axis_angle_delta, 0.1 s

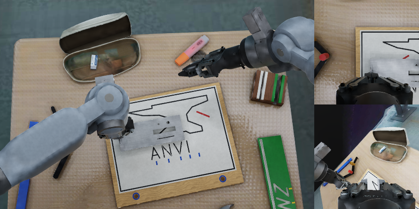R 519 -33 220, 3 77 -64, 67 -49 -56, 22. L 397 141 62, -2 -1 -100, 15 -99 0, 2. Camera 110 50 1324, 28 -1 -96, -4 -100 0

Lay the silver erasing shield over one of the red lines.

right position: 0.0 0.0 0.0; rotation: -0.28 0.64 0.71 0.1; gripper: 2.4
left position: 0.0 0.2 -0.6; rotation: 0.70 -0.03 0.71 0.3; gripper: 0.0
